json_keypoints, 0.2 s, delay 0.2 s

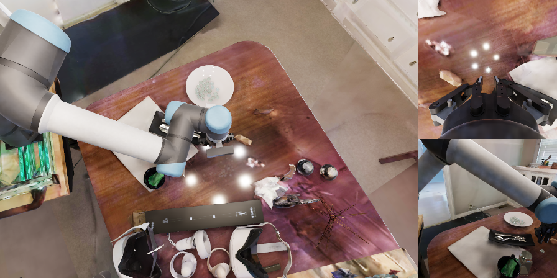R 731 -283 70, 0 0 -100, -99 15 0, 30. Camera 637 -489 948, 8 26 -96, 96 -29 0
{"arm": {"points": [730.5, -283.0, 190.0, 755.3, -286.6, 70.1, 706.2, -279.2, 70.0]}}

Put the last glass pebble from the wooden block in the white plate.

{"arm": {"points": [729.1, -288.1, 189.1, 753.7, -291.6, 69.1, 704.7, -284.2, 69.0]}}
